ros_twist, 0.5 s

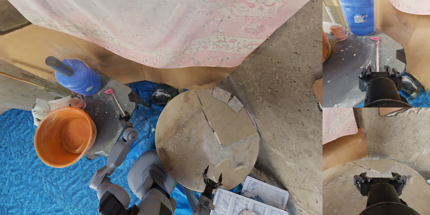R 416 -204 184, 95 17 -27, 16 -99 -5, 102. L 287 628 32, 23 70 -67, 95 -31 0, 51. Camera 385 260 1198, 13 11 -98, 63 -77 -1

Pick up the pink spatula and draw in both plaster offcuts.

right_twist: {linear: {x: 0.000, y: 0.000, z: 0.000}, angular: {x: 0.00, y: 0.00, z: 0.00}}
right_gripper: {position: 0.102}
left_twist: {linear: {x: 0.000, y: 0.000, z: -0.023}, angular: {x: 0.00, y: 0.00, z: 0.00}}
left_gripper: {position: 0.050}
